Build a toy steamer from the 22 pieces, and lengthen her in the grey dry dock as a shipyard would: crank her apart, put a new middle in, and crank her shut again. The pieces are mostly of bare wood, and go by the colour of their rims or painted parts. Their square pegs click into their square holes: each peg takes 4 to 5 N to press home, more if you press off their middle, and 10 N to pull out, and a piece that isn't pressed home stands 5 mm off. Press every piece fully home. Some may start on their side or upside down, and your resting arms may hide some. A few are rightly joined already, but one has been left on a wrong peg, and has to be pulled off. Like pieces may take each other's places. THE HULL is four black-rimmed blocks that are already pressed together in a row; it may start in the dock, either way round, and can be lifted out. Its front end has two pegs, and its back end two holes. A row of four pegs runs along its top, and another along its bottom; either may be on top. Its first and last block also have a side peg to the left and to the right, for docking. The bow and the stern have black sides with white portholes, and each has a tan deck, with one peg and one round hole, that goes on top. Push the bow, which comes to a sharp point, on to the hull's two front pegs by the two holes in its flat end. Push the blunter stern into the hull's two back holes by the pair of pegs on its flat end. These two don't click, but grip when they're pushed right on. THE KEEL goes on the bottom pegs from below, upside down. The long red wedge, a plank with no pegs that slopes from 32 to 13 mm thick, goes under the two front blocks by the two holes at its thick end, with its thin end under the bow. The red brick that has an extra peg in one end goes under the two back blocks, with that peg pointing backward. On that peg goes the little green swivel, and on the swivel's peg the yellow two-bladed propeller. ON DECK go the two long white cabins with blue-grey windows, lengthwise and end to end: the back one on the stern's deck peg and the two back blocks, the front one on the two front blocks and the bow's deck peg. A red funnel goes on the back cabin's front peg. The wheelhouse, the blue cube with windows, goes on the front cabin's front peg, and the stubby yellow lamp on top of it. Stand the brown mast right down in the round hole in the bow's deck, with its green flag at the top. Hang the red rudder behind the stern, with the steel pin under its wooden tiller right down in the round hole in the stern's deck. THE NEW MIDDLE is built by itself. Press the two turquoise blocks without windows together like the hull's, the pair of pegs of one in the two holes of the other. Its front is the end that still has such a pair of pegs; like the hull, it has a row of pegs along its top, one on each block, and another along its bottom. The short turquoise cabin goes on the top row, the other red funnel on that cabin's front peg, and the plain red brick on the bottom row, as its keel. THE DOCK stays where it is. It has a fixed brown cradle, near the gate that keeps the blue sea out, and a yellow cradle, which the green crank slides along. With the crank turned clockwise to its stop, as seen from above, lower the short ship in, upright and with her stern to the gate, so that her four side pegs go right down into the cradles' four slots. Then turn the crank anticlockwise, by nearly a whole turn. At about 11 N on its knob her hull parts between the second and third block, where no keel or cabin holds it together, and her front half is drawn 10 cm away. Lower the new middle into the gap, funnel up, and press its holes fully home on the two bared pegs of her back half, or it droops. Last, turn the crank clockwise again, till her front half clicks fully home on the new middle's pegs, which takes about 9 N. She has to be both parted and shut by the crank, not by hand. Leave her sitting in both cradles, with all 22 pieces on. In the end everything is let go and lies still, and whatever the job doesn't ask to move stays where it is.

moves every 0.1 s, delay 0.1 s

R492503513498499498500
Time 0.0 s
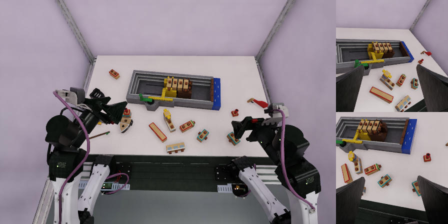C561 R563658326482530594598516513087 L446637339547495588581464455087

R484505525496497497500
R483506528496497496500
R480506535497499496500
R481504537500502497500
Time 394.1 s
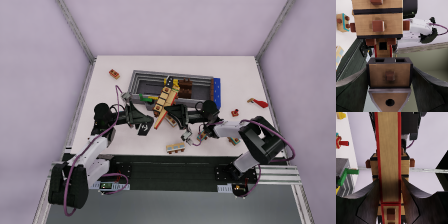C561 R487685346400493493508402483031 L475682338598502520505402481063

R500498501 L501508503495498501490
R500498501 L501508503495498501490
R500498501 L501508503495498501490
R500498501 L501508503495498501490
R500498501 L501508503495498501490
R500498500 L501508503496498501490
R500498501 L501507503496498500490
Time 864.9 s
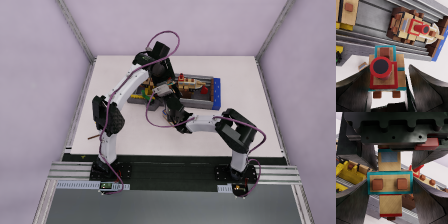C561 R490688388484496599591462514063 L491690399524582552592463515061

L498515510
L497515510
L497515509
L496514508
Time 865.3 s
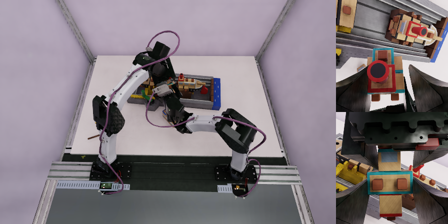C561 R490688388484496599591462514063 L492690400525581553591462515061

L496513507
L496512507
L496512506
L495512506
L496512506
L495513506
L495512506
L496512506
L495512506
L495512506
L495512506
L495512506
L495512506
L496511505
L498509503
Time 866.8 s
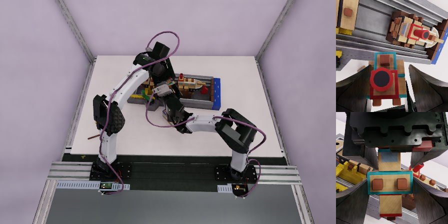C561 R490688388484496599591462514063 L491693401524582552591463517061

L500504501
hold
hold
hold
L500501499500501501460
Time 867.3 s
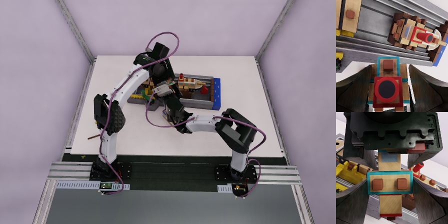C561 R490688388484496599591462514063 L491693402524582552591463517061

L500501499500501501460
L500501499500501501460
L501501499500501501470
L501501499500501501470
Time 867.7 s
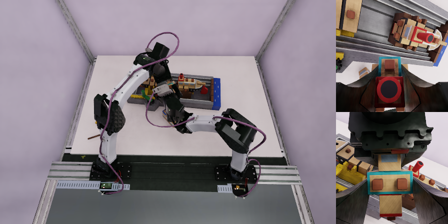C561 R490688388484496599592462513063 L491693402523582552592463517031

L501501499500500501470
hold
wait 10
R500498494500500500514
R500496489
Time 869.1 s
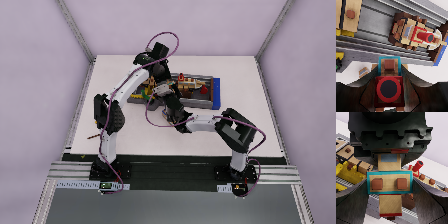C561 R490688388484496599592462513063 L491694402523582552592464517031

R501493483500500500523
R503493478500501500511 L501496500
R506494478499502499507 L503490499501501497490
R510499480498503497500 L503488499502502496490
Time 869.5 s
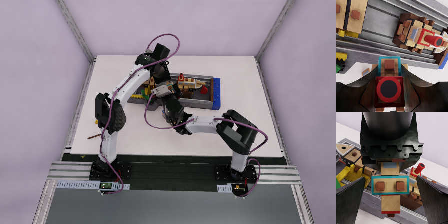C561 R487682384482492598593466515085 L489697402519584551593467519031

R513508484497503495500 L503488499502502496490
R513515488496503494500 L504488499502502496490
R513518489495503493500 L504488499502502496490
R512518488495503492500 L505488499502502496490
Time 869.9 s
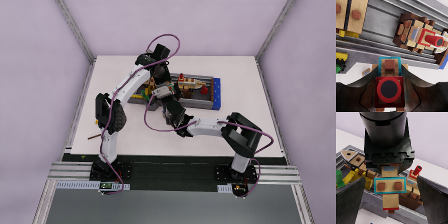C561 R487679381482491598594468514085 L489697402519584551593467519031

R511516486496503492500 L504488499502501496490
R511517485495503492500 L504488499502502496490
R512519488495503491500 L504488499502501496490
R512521492495503491500 L504488499502501496490
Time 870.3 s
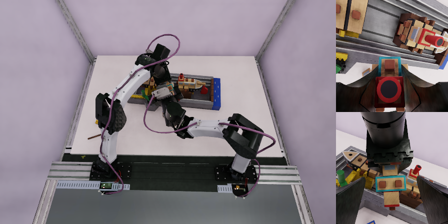C561 R487677378483490598594469514085 L489697402519584551593467518031

R513522494495503490500 L504488499502501496490
R512523495495502490500 L504488499502501496490
R512524495495502490500 L504488499502501496490
R511523495495502490500 L504488499502501496490
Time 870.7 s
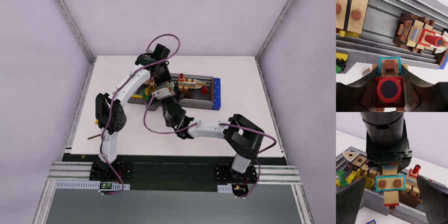C561 R487677378483490598594469513085 L489697402519584551593467518031

R511522495495502491500 L504488499502501496490
R511522495495502491500 L504488499502501496490
R511522495495502491500 L504488499502501496490
R511522495495502491500 L503488500502501496490
R511522495495502491500 L503488500502501496490
R511522495495502491500 L503489500502501497490
